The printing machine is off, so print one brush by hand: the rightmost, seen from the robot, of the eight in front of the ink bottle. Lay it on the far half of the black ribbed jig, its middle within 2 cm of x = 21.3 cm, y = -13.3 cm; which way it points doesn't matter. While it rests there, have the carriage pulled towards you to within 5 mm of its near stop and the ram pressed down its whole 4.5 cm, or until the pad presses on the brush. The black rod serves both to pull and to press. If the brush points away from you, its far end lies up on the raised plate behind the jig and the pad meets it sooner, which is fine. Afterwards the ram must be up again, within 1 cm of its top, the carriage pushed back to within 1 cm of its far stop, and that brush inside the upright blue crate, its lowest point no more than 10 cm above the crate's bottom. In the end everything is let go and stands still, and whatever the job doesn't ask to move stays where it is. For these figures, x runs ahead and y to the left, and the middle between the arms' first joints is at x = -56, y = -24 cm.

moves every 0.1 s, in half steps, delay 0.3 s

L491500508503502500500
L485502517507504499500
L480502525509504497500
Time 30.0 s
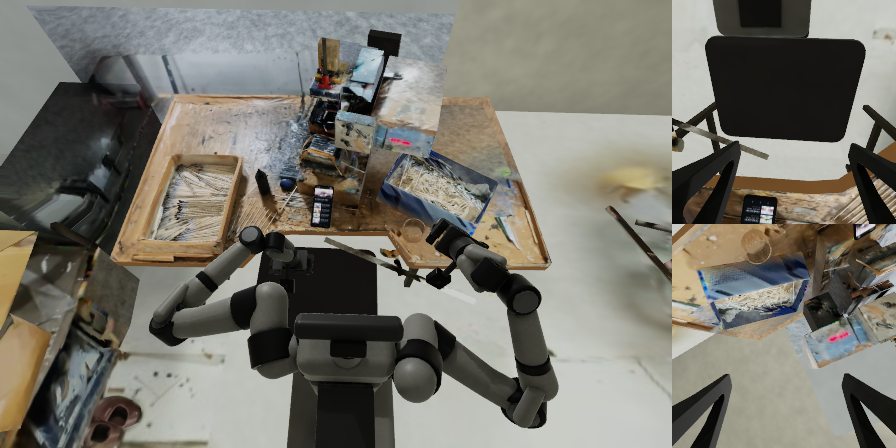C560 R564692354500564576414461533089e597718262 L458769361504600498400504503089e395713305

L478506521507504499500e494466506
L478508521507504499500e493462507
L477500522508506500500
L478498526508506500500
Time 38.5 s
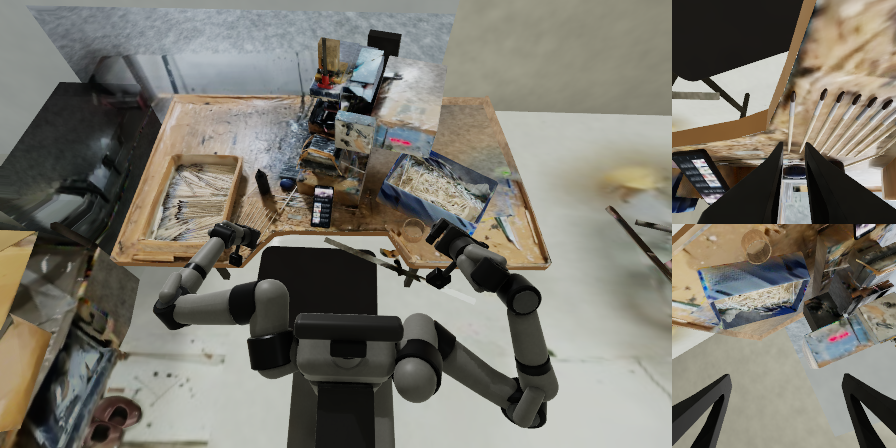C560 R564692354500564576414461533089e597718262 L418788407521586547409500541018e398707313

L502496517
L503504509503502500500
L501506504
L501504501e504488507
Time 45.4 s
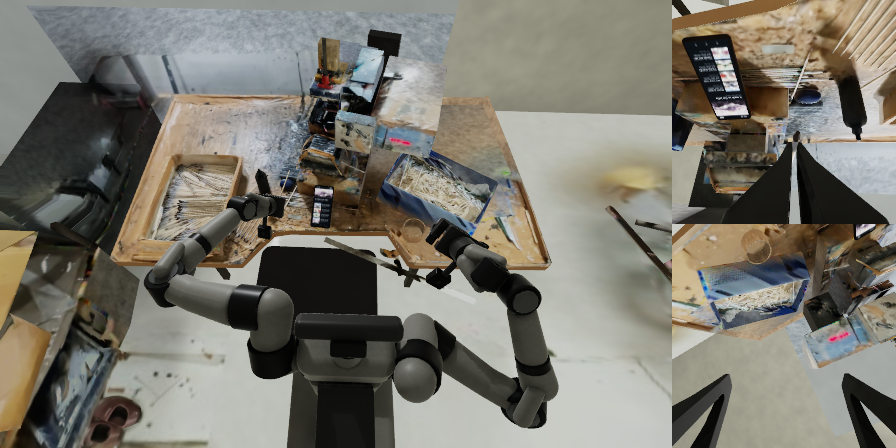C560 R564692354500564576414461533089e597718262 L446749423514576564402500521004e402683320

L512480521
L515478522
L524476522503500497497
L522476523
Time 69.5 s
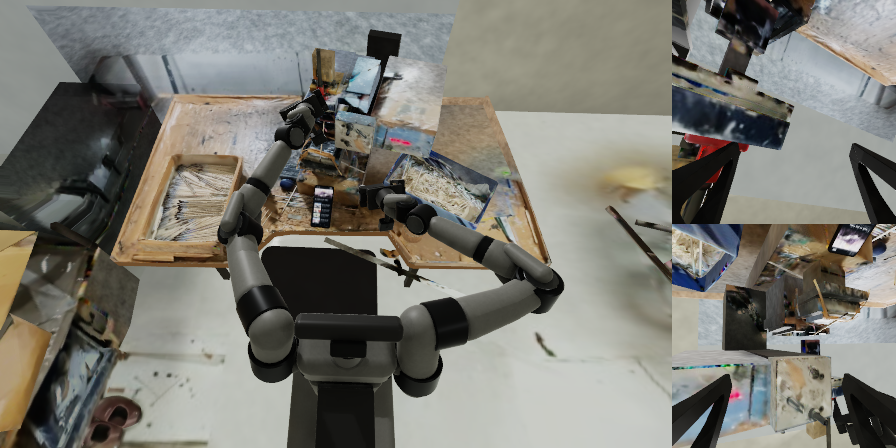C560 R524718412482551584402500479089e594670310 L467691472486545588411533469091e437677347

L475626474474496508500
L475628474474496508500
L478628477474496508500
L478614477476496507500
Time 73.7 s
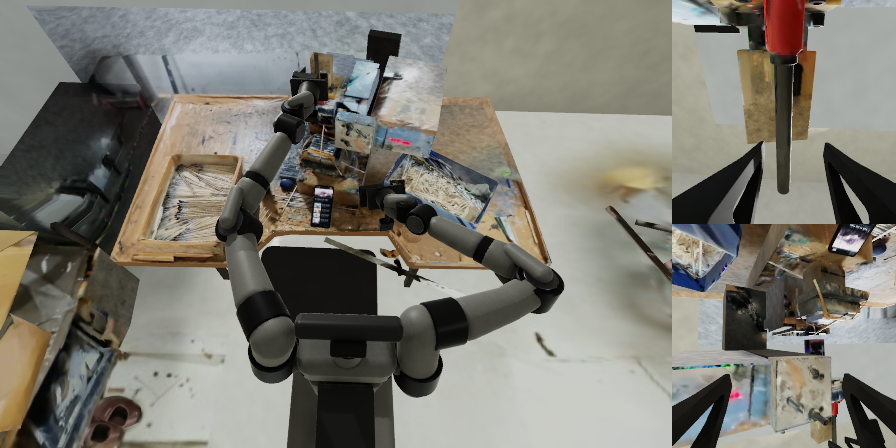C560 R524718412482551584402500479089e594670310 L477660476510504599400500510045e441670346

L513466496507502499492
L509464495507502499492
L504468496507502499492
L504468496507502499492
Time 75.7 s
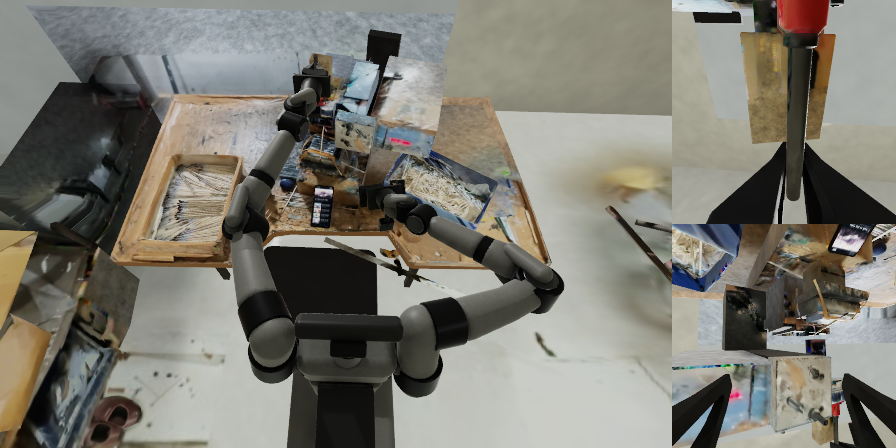C560 R524718412482551584402500479089e594670310 L480658475511501599401499511012e442670346

L496514490
L496514490
L496514490
L496516490
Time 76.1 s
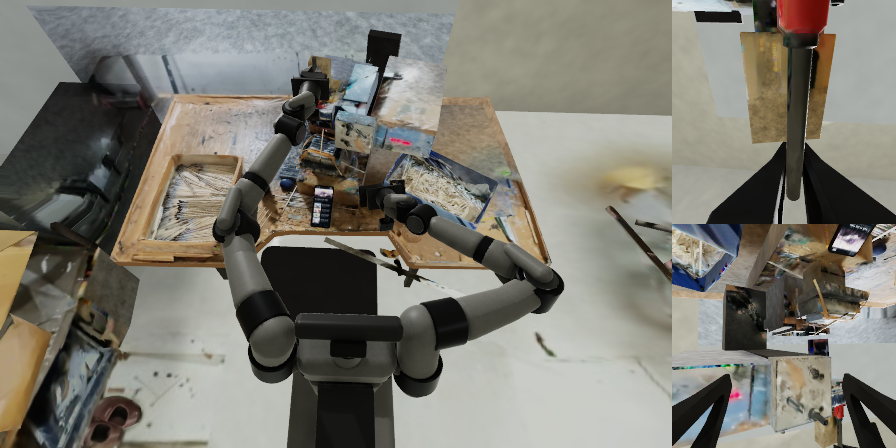C560 R524718412482551584402500479089e594670310 L479658472511500599401499511012e437670345

L496516490
L497516491
L497516491
L497516491
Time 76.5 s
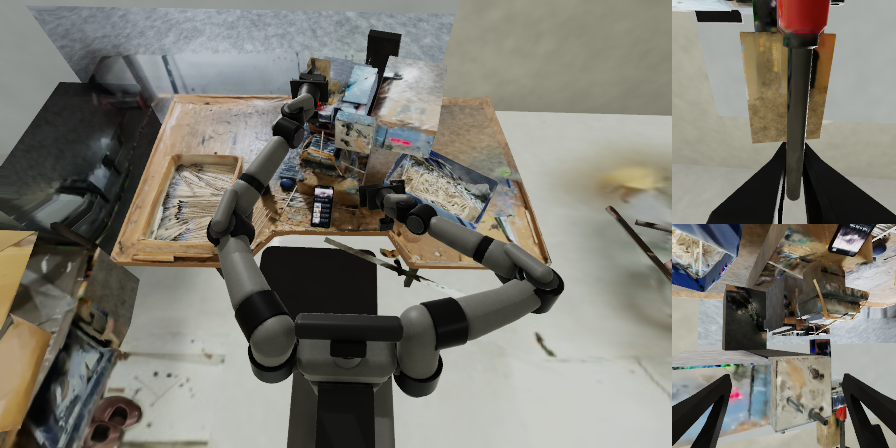C560 R524718412482551584402500479089e594670310 L478658470511500599401499511012e435670344

L496518490e483512497
L496518490e483512497
L497520491
L497520491
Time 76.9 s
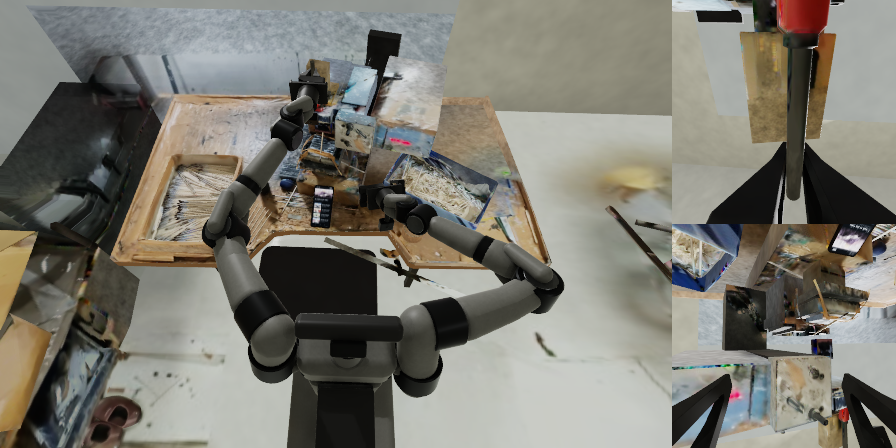C560 R524718412482551584402500479089e594670310 L478658468511499599401499511012e432670343

L497518494
L499516499
L500516500
L500516500
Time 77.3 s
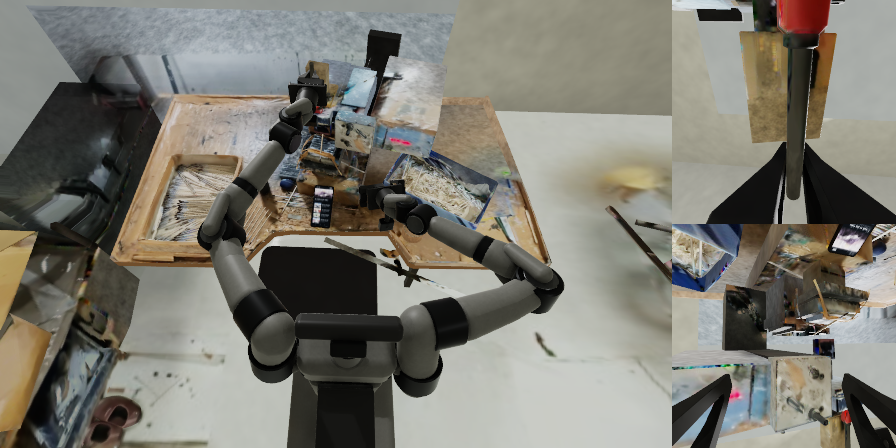C560 R524718412482551584402500479089e594670310 L477658467511499599401500511012e430671342

L500516500
L500516500
L500516500
L500516500
L500516500
L499528499
L499540499
L500544500
L500554500493500501500
L501562501489502503500
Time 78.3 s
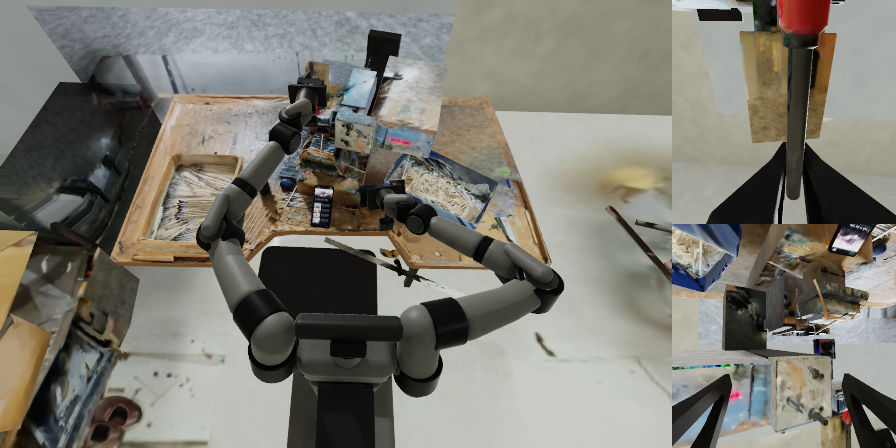C560 R524718412482551584402500479089e594670310 L477658466511498599401500511012e429671342

L500568503487502504500
L499572501487500504500
L499572501487500504500
L500572503487500504500
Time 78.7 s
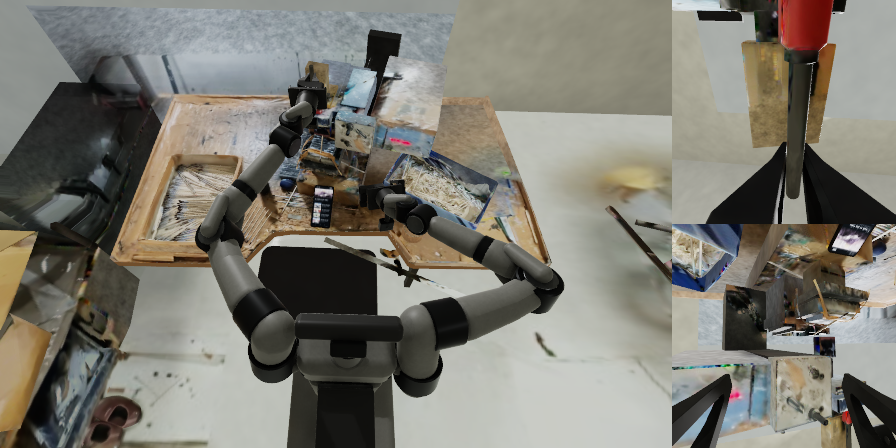C560 R524718412482551584402500479089e594670310 L477660466511498599401500511012e429672342

L500568503487500504500
L500570503487500504500
L500574503487500504500
L500576503487500504500
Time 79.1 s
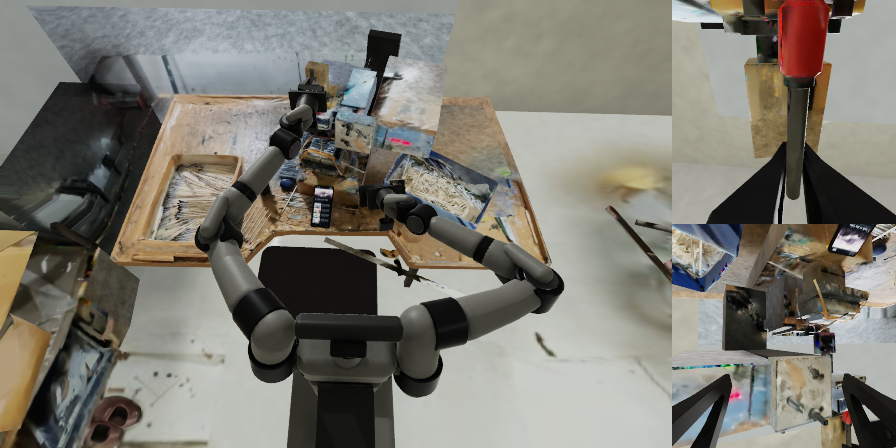C560 R524718412482551584402500479089e594670310 L477663466511499599401500511012e428673342

L500576503487500504500
L500574503487500504500
L500574503487500504500
L500574503487500504500
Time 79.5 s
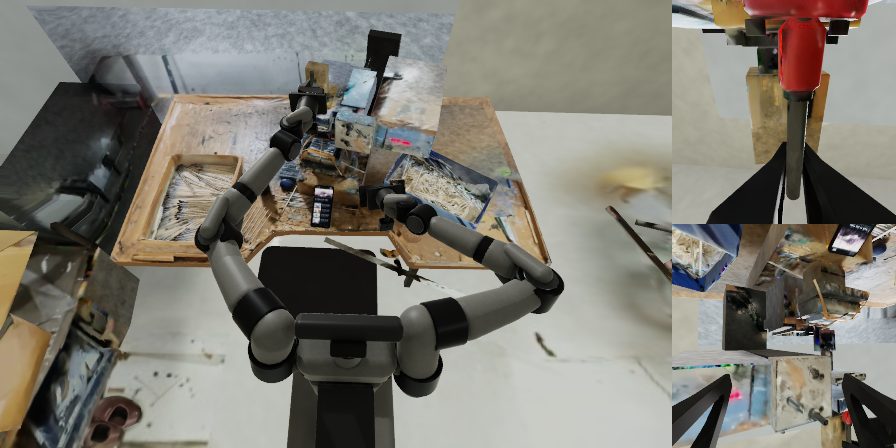C560 R524718412482551584402500479089e594670310 L477665466511500599401500511012e428674342

L500576503486500505500
L500580503484500504500
L501584501484500504500
L503588503484500504500
L500590503483500505500
L501594501483500505500
L503596503483502505500
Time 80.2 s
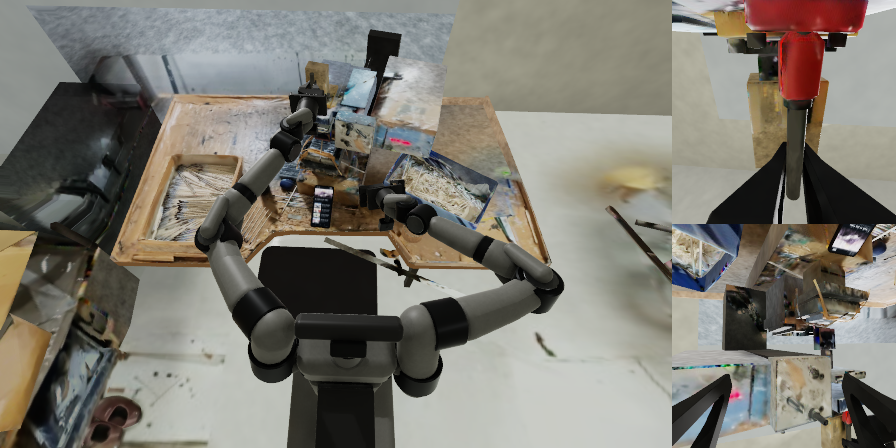C560 R524718412482551584402500479089e594670310 L477666466511500599401500511012e428674342

L500600503483500505500
L504598502483502505500
L504598502481502507500
L503596503481502507500
L501596501480500505500
L501596501481500507500
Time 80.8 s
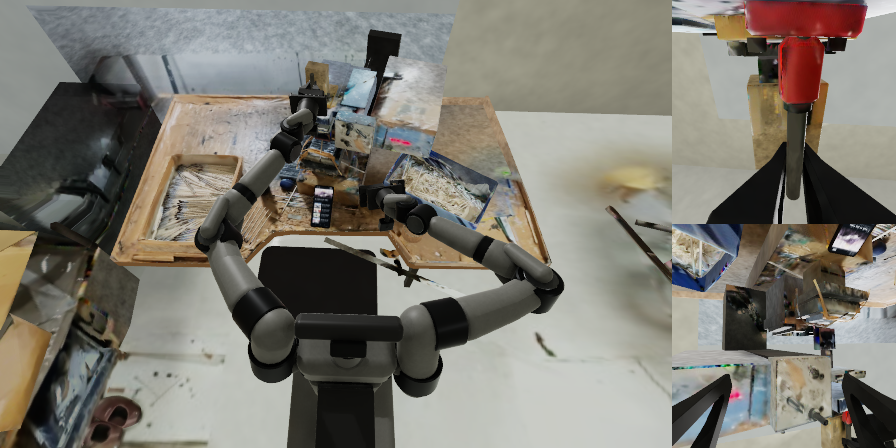C560 R524718412482551584402500479089e594670310 L477666466511500599401500511012e428674342

L501596501481502507500
L504596502480502505500
L503596503481502507500
L501596501481500507500
L500596503481500507500
L503596503480502505500
L503562503484502504490
L500528503489500503490
L497494503491500503490
L497466503499500501490
L497452503503500500508
L496452501504500499500
L493474496503500500524
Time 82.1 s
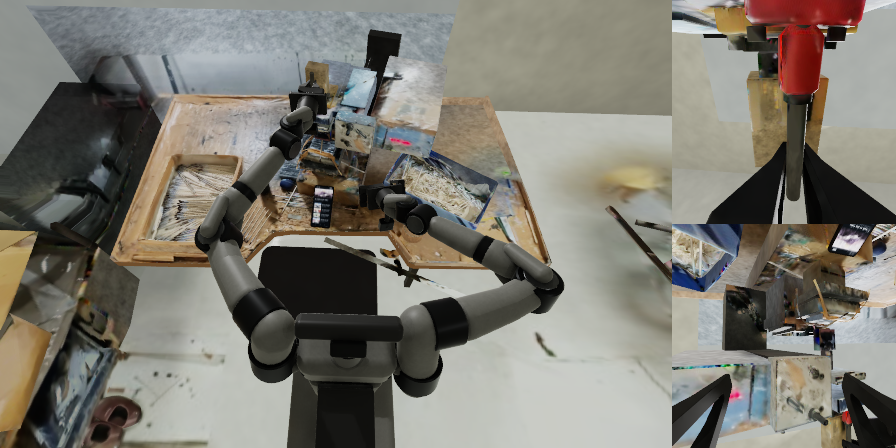C560 R524718412482551584402500479089e594670310 L477663466511503599401499511012e428672342

L492494488500500500524
L489506480499500501540
L489510474499500501534
L486516474499498501521
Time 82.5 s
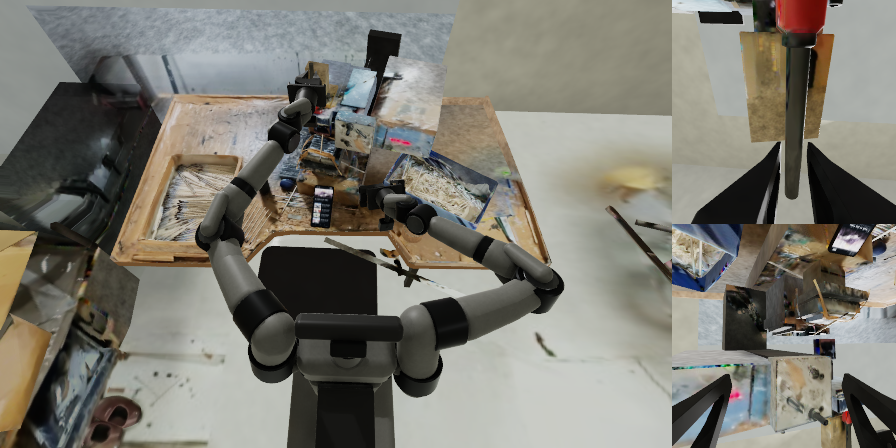C560 R524718412482551584402500479089e594670310 L476657465511501599401500511034e428670341

L485514476500498500505
L491512481
L488526490496498496509
L486536494493496493509
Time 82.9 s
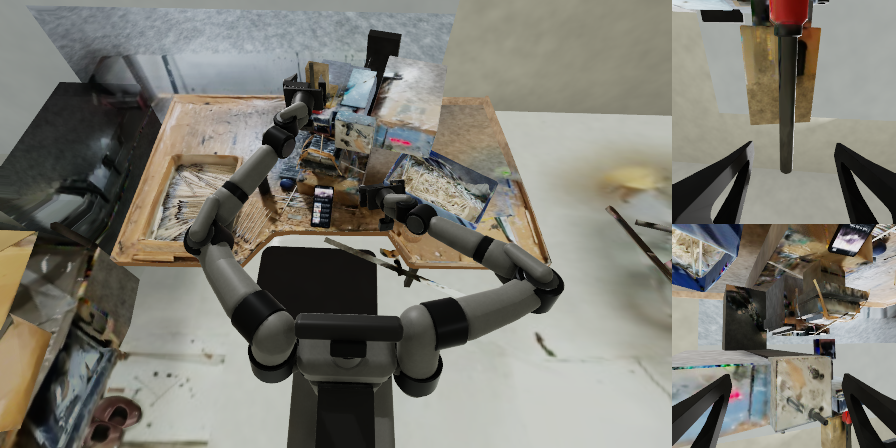C560 R524718412482551584402500479089e594670310 L475656460511499599401500511066e423669337

L486542494493494493505
L486542494494494494500e483524497
L487540493495494491500e483524497
L483540494495494491500
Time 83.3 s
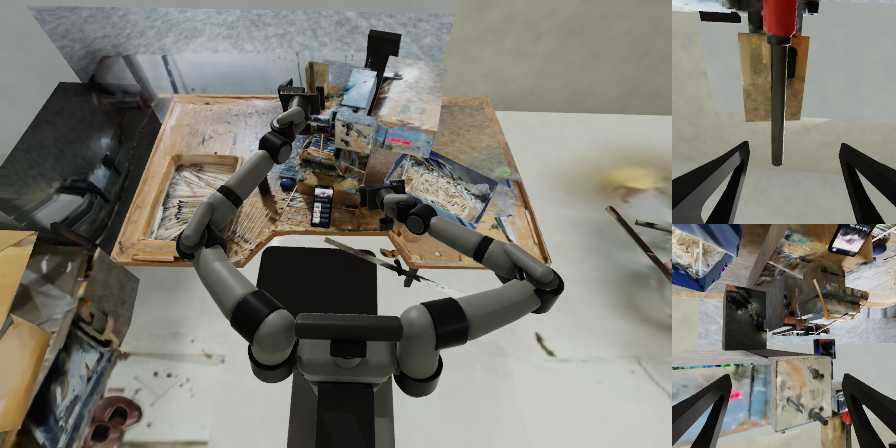C560 R524718412482551584402500479089e594670310 L472660458509501600400504509074e420671335

L483532494497496491500
L486530494496496493509
L486538494495494491509
L486538494495494491505
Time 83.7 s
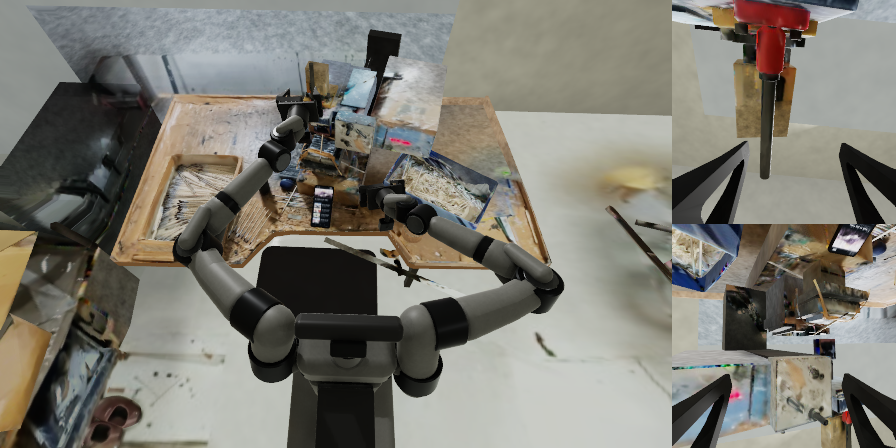C560 R524718412482551584402500479089e594670310 L469665456506502600401510506074e417674334

L489542494493496493500
L487542495493496493500
L486540494495496491500
L486540494495494491500
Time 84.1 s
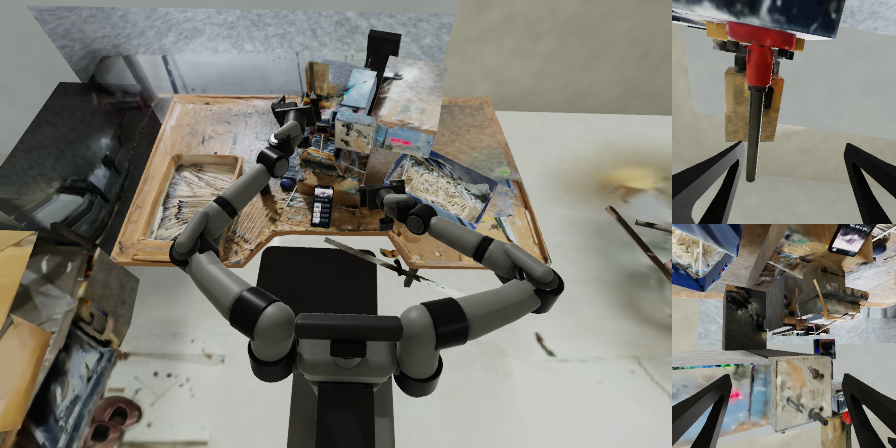C560 R524718412482551584402500479089e594670310 L466670455502505600401516502082e415676333

L490536496494496494500
L493536496494496494508
L492534494496496493508
L492540494494496494505
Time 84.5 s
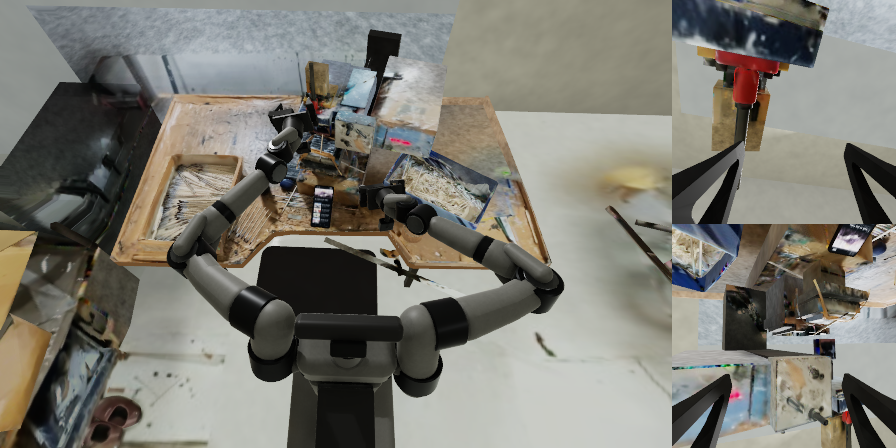C560 R524718412482551584402500479089e594670310 L464675454500507600402521498082e413677332

L490542496494496494500
L490536496494496494500
L493532496494496494500
L493530496496498496500
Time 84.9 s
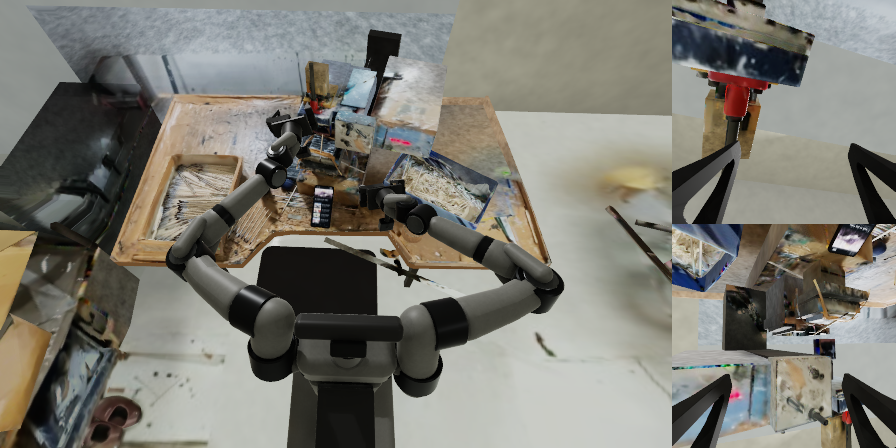C560 R524718412482551584402500479089e594670310 L461680454497508600403526495089e412679331

L496530496496498496500
L496528496496498496500
L500522497
L501522499
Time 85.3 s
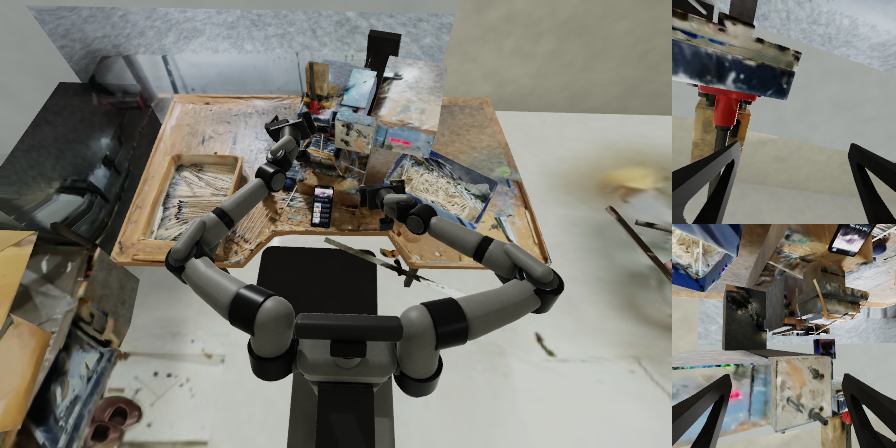C560 R524718412482551584402500479089e594670310 L460683453495510599405529493089e411681331

L501522501
L501526501
L504524502
L504522502
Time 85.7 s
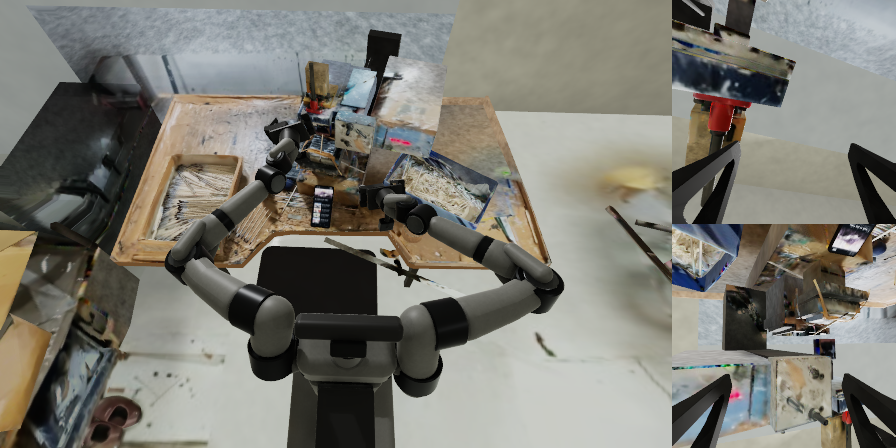C560 R524718412482551584402500479089e594670310 L459685453495511599405530492089e411681331

L503522503
L503524503
L503524503
L503524503
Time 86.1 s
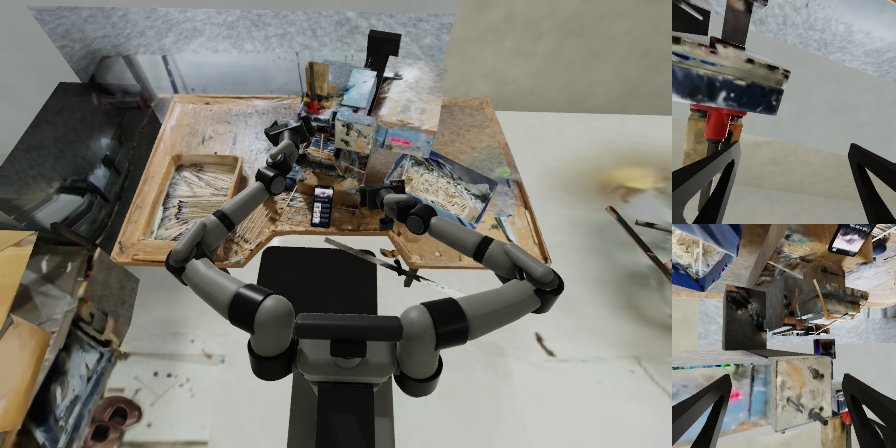C560 R524718412482551584402500479089e594670310 L459687453494511599405530491089e411682331

L506522503
L506520503
L506520503
L504518502e500516503
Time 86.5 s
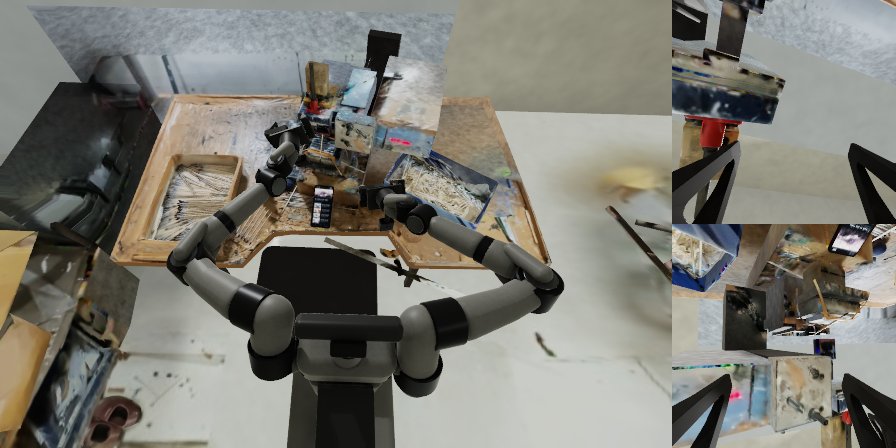C560 R524718412482551584402500479089e594670310 L458689454494512599405530490089e411683331

L506516500e499516501
L504514499
L510504499
L507502499
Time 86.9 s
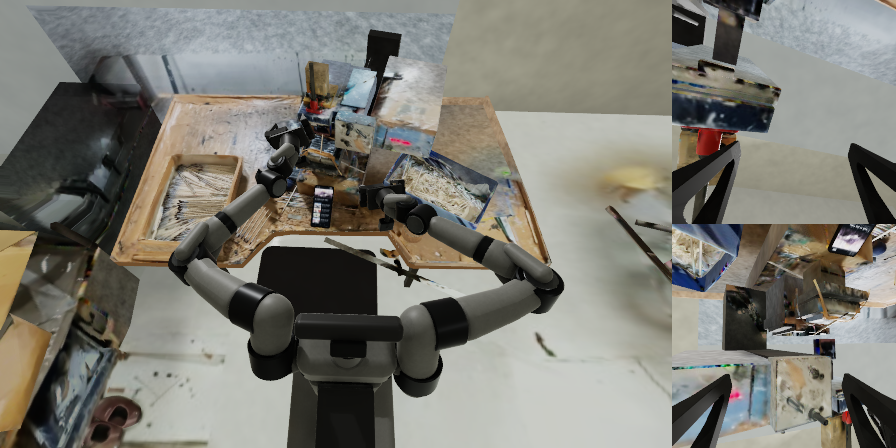C560 R524718412482551584402500479089e594670310 L458692455493512599405530490089e411685332

L507504499
L506504500
L504504499
hold
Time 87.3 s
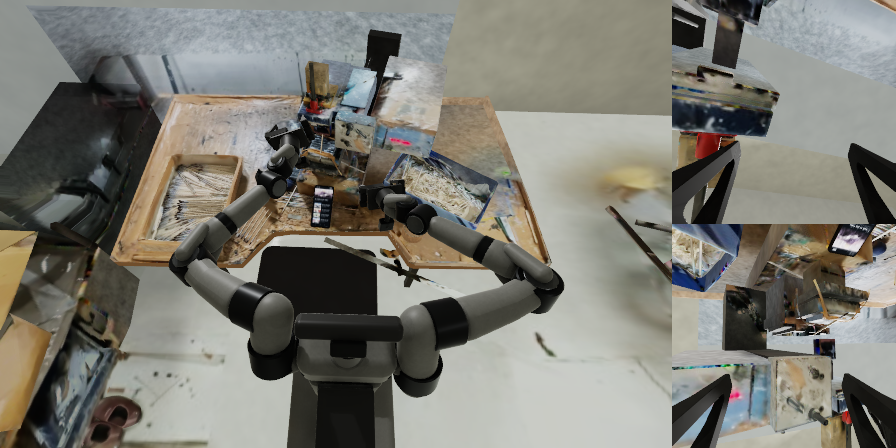C560 R524718412482551584402500479089e594670310 L458692454494512599405530490089e411686332

hold
hold
hold
L503506509
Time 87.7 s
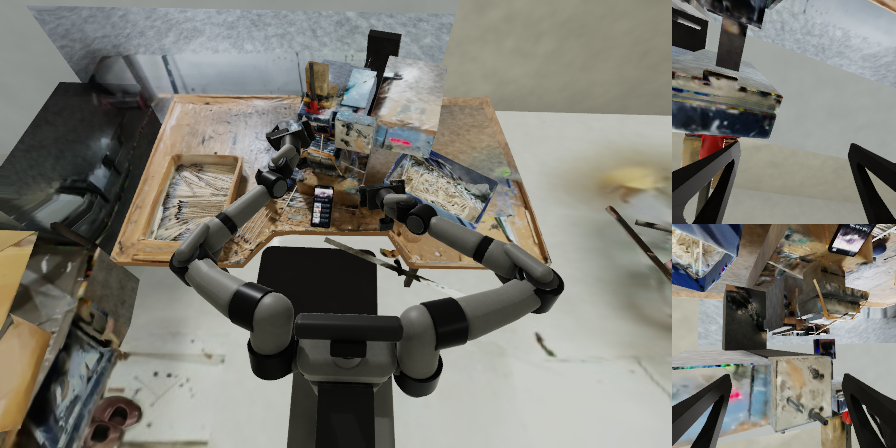C560 R524718412482551584402500479089e594670310 L459692454494512599405530491089e412686332

L505512517503498500500
L505510520
L504506518
L505496523
L506492527
L506494530
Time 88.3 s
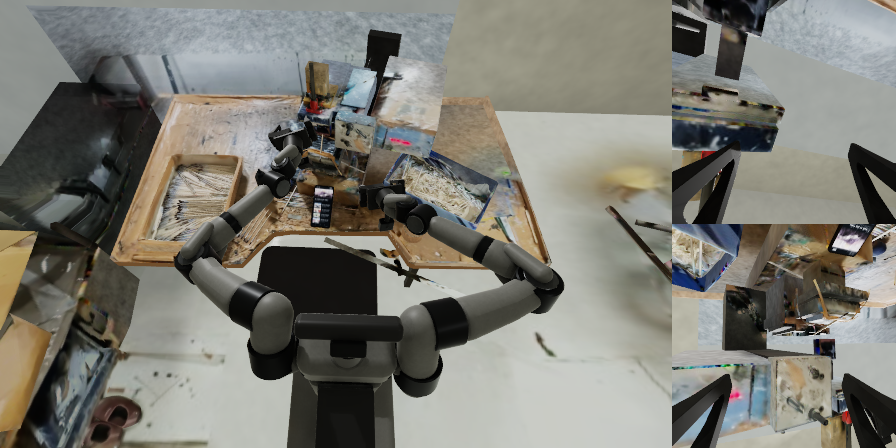C560 R524718412482551584402500479089e594670310 L460695457494512599405529490089e414688335

L508496531
L506498533
L505500531
L505500528
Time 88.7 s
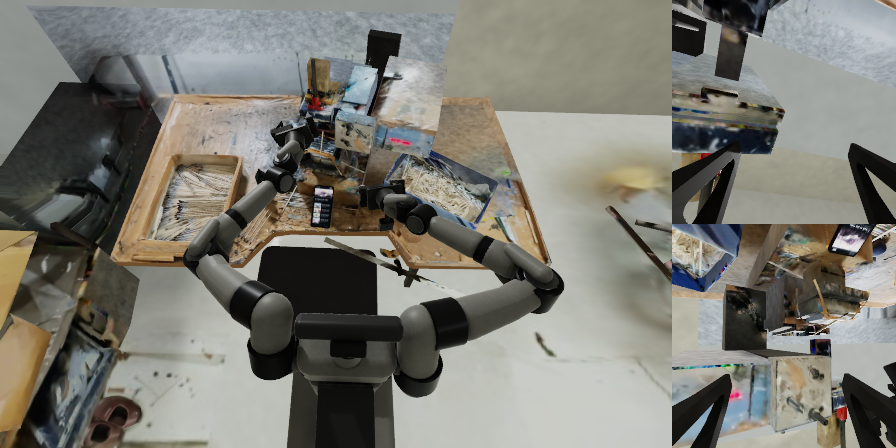C560 R524718412482551584402500479089e594670310 L462695462494511599405530491089e418690338

L505500528
L505500528
L506500530
L505500531
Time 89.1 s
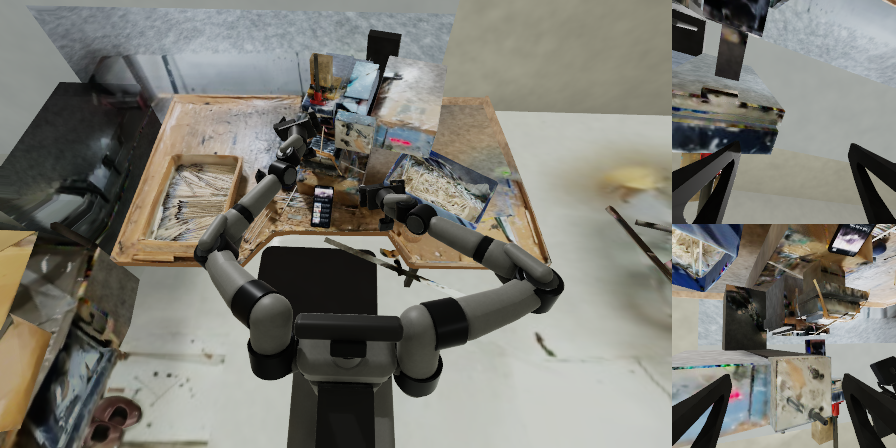C560 R524718412482551584402500479089e594670310 L463695468494511599405530491089e423691342

L505500528
L501500518
L501500518
L502500520
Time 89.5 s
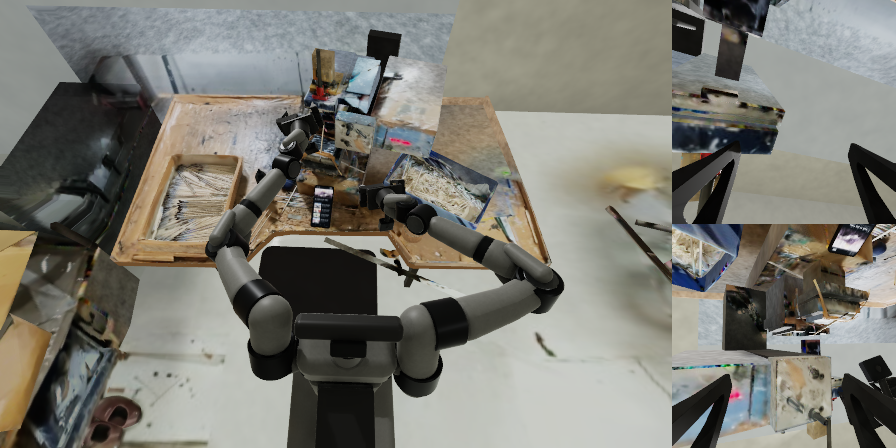C560 R524718412482551584402500479089e594670310 L465695474494511599405530491089e429691345

L502500520
L501500518
L501500518
L501500516
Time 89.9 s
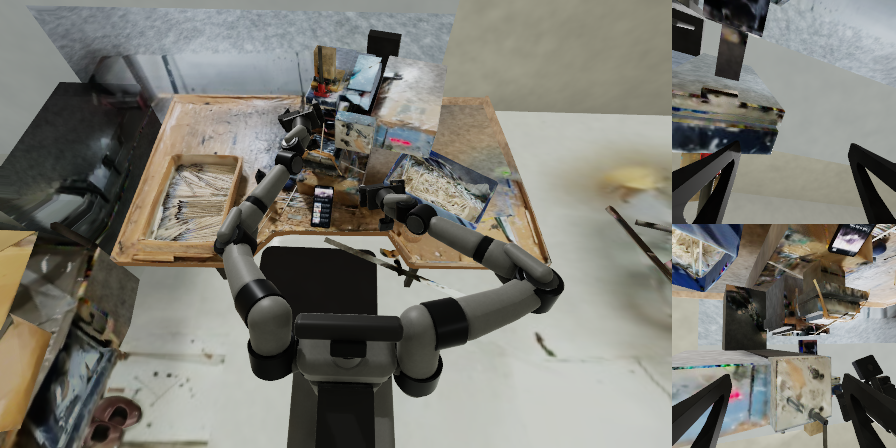C560 R524718412482551584402500479089e594670310 L466695477494511599405530491089e433691347

L500500514
L500500514
L500500511
L498500510
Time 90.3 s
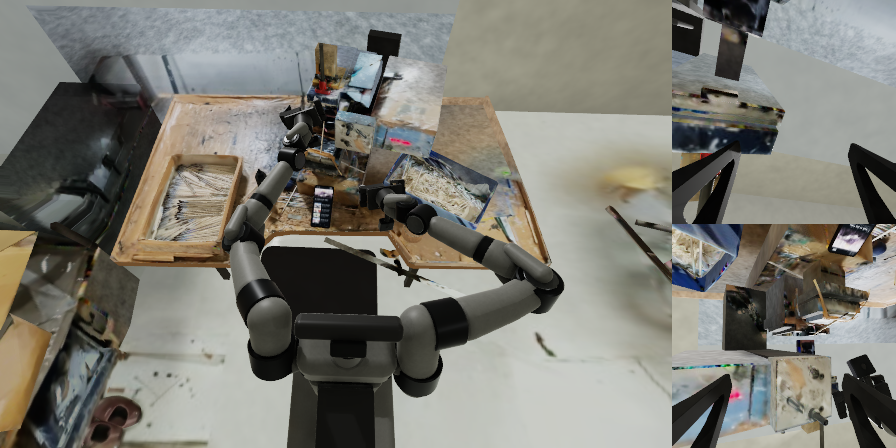C560 R524718412482551584402500479089e594670310 L467695480494511599405530491089e437691349

L498500510
L500500511
L500500511
L498500510
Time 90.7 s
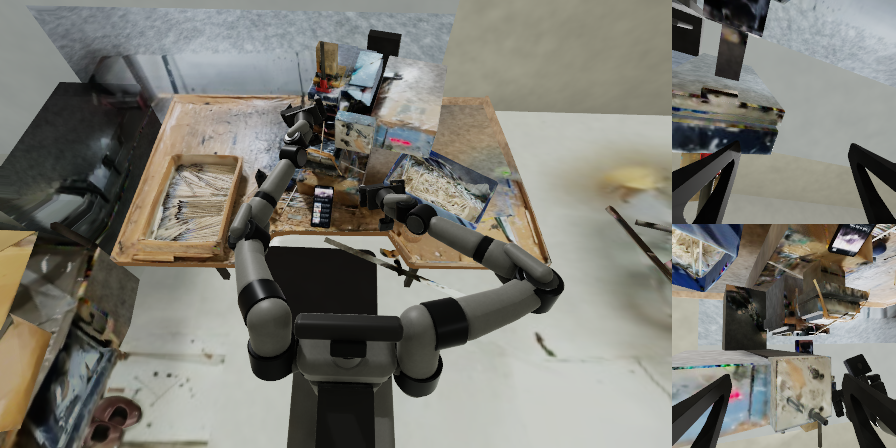C560 R524718412482551584402500479089e594670310 L467695482494511599405530491089e441690350

L498498510
L498500510
L498500510
L500500511
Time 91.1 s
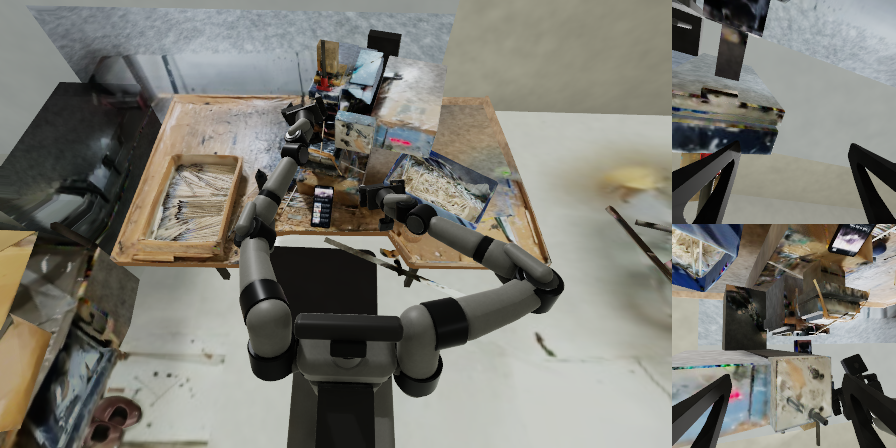C560 R524718412482551584402500479089e594670310 L468695484494511599405530491089e445689351

L497500508
L497500503
hold
L494498500
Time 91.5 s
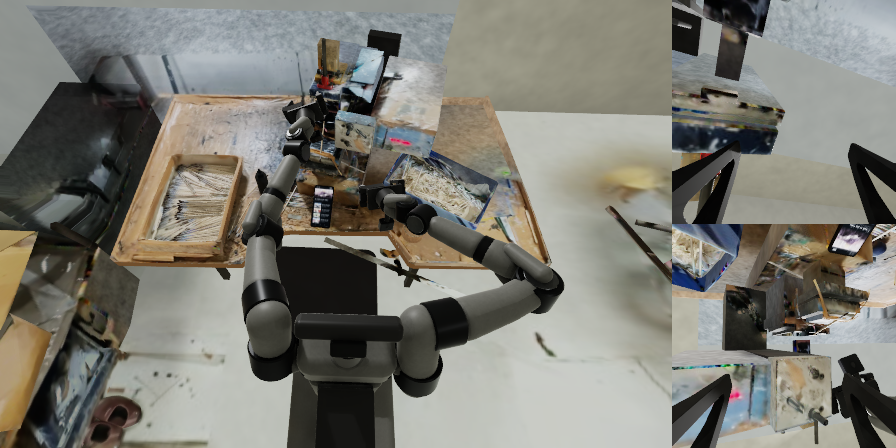C560 R524718412482551584402500479089e594670310 L468695486494511599405530491089e448688352

L497498500
hold
R489502505500498500493 L495498491
R480504511500498500493 L488498484
R473506515 L479496481
R476506515 L474502481
R476506515 L474510481
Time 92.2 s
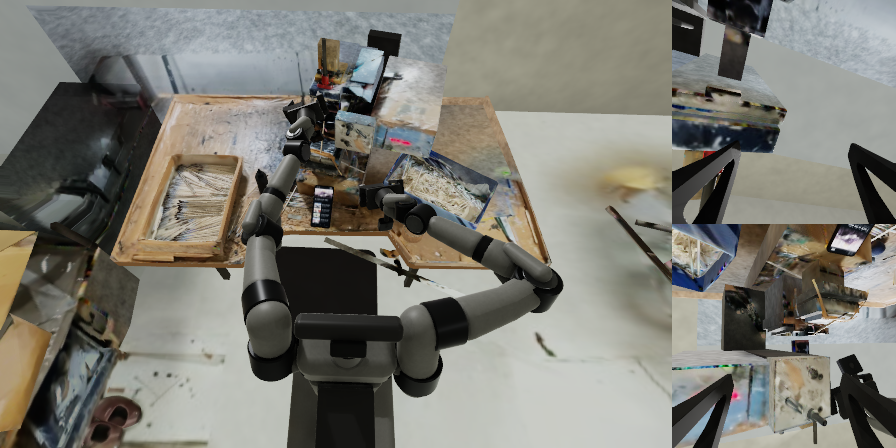C560 R522718413481551584402499478082e593671312 L469693484495511599405530492089e446688351

R474506516 L476508481
R474506516 L478504480
R480506511 L482504484
R483506511500502500492 L478502488499500501500
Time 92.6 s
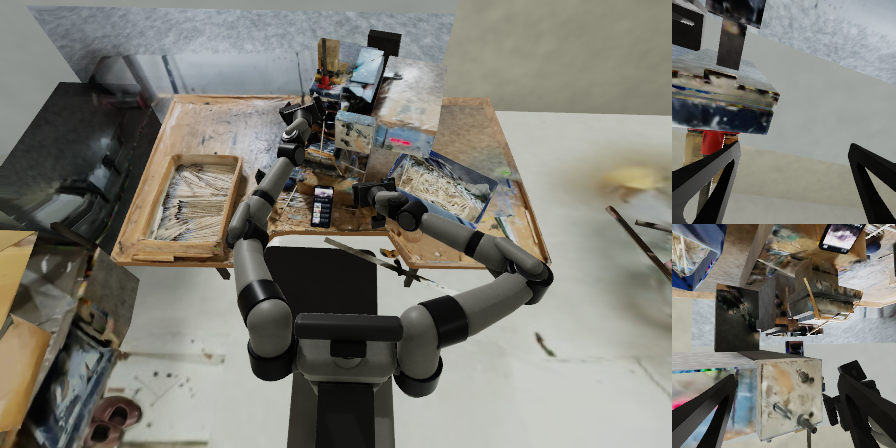C560 R517719416481550584402499478082e591673316 L466693480495511599405530492089e438689349

R481506515500502500492 L475502488
R474504516 L471500487496500504500
R474504516 L475502485494502506500
R474506516 L475500485494502506500
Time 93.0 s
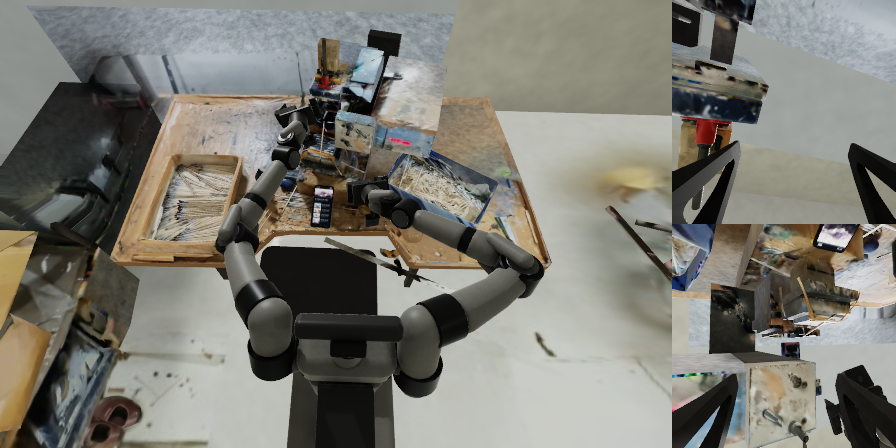C560 R513720418481551584402499479074e589675321 L462691478495511599405530492089e432689347

R476506515 L472496485
R473506515 L475494485497500503500
R481504512 L482496490
R481504512500500497492 L483496488496502504500
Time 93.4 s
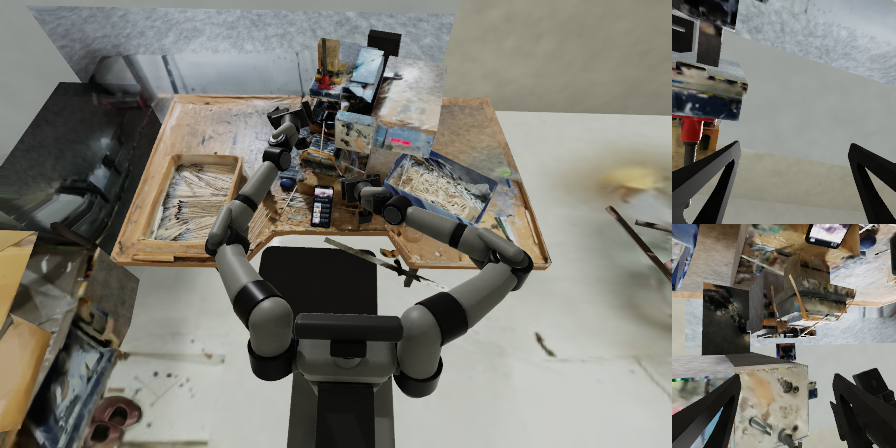C560 R508721421481551584402499479074e586677325 L456692475495514599404527492089e427688344

R481504515500500497492 L479494487496502504500
R474502516500500500495 L473490487497502506500
R474504516 L473492487497502506500
R474508516 L476494487496504504500
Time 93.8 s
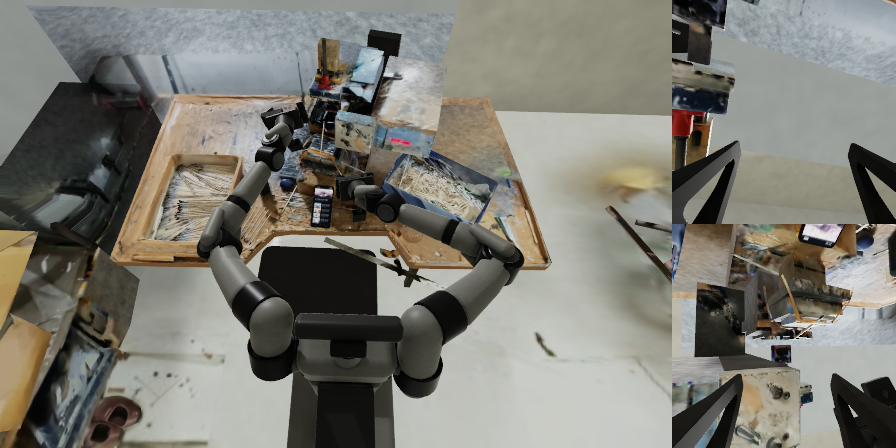C560 R503722423481551584402500479066e583679329 L452692473495517598403524491089e424686342

R474506516 L478494485496504504500
R474504516 L475490485
R480504511 L485492490498502504500
R483506511501500499492 L485496490
